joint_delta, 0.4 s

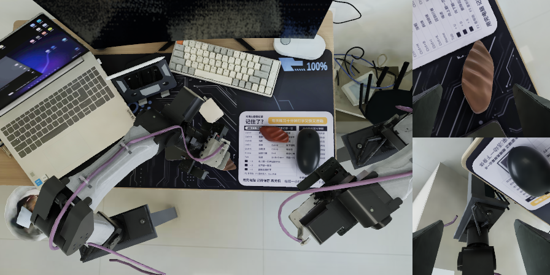R joints 110 86 72 -77 1 0, -70 -199 877, 3 -1 -100, 94 35 2, 86. L joints -58 101 68 -46 46 72, 99 61 820, -54 -50 -68, -70 71 4, 87. Camera -4 7 1724, 17 6 -98, -32 -94 -12

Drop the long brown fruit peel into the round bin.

R500500500500500500501 L494527470556505498501
